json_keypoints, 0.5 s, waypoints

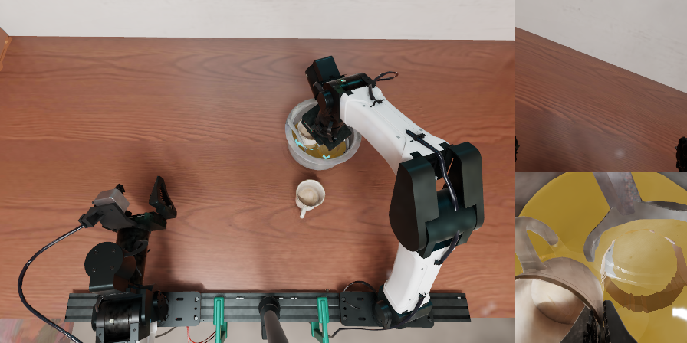R 402 -128 70, 13 -1 -99, -78 -62 -9, 6. L 242 270 171, 99 3 -15, 8 -94 34, 95. Camera 65 35 785, 32 -1 -95, 0 -100 1
{"right": {"points": [387.3, -126.2, 188.9, 412.7, -119.6, 71.1, 392.2, -135.7, 68.7]}, "left": {"points": [123.1, 265.4, 189.1, 246.6, 215.8, 190.5, 236.8, 323.4, 151.4]}}

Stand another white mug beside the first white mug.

{"right": {"points": [385.6, -125.5, 297.7, 414.9, -122.6, 180.9, 399.5, -135.1, 178.5]}, "left": {"points": [123.1, 265.4, 189.0, 246.6, 215.8, 190.5, 236.8, 323.4, 151.5]}}
